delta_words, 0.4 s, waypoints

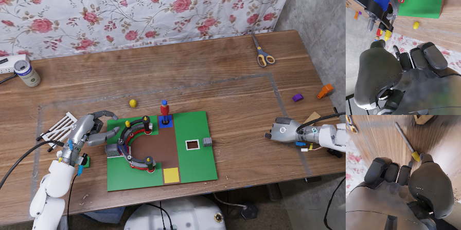R 415 1014 412, 26 89 38, 83 -1 -56, 30, tips -67 -145 225, -65 -185 227, -24 -140 128, -9 -151 127, 10 -155 115. L -198 871 408, 82 51 26, -31 0 95, 27, tips -67 154 208, -66 190 208, -31 151 116, -11 156 108, 6 158 101. Camera 1037, 0 89 45, 100 0 0

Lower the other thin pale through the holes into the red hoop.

R right 2 down 13 away 5 tipaway 0 open 3t501499500i500500500 L right 0 open 2t500501500i500499500r500500500l500500500
